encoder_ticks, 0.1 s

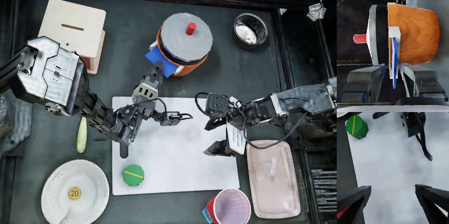R joints 9 -5 37 5 29 25, -77 -84 93, -13 46 -88, 92 -27 -27, 67. L joints -11 33 33 -75 -81 115, 132 38 93, 87 -49 -5, -4 3 -100, 22. Camera -249 213 854, 30 -24 -92, -7 -97 23
2153,1994,2464,2110,2376,2332,67,1923,2420,2422,1200,1127,3357,22

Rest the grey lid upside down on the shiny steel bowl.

2153,1994,2464,2110,2376,2332,67,1915,2417,2426,1193,1121,3351,22
